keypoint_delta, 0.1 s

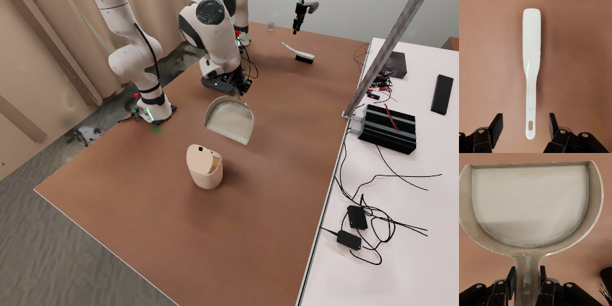R 23 469 672, 19 91 37, -86 -2 50, 34. L 470 583 1544, 0 100 0, -57 0 -82, 62. Camera 770, -2 79 61, 100 3 0

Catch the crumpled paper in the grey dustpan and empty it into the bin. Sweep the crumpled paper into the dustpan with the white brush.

R513516540459512487517514454 L500500500502500504497500496
